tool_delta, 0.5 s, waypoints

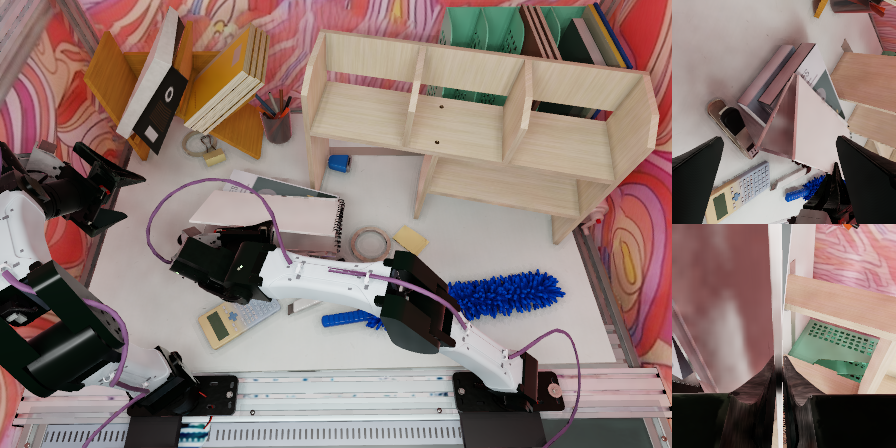R -143 700 405, -6 48 88, 5 -88 48, 5. L -405 642 439, 27 65 72, 59 -70 41, 93. Camera 849, -1 86 50, 100 1 0

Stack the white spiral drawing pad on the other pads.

R498505501497498501495 L500500499
